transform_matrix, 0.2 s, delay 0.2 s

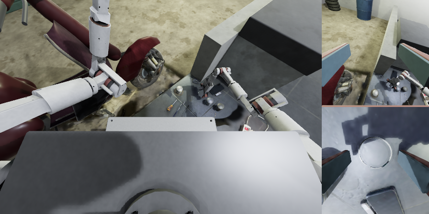R 626 -387 16, 0 0 -100, 99 14 0, 77. L 721 -57 766, 70 -57 -44, -55 -81 18, 78. Base. Camera 117 1 947, 37 0 -93, 0 -100 0
right matrix: -0.140 0.990 -0.002 0.626 0.990 0.140 -0.001 -0.387 -0.001 -0.003 -1.000 0.016; gripper: 0.077
left matrix: 0.461 -0.551 0.696 0.721 -0.117 -0.815 -0.568 -0.057 0.880 0.181 -0.440 0.766; gripper: 0.078
base: 0.000 0.000 0.000

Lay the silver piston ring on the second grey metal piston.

right matrix: -0.140 0.990 -0.006 0.626 0.990 0.140 -0.004 -0.390 -0.003 -0.007 -1.000 0.001
left matrix: 0.461 -0.551 0.695 0.721 -0.117 -0.815 -0.568 -0.057 0.880 0.181 -0.440 0.766
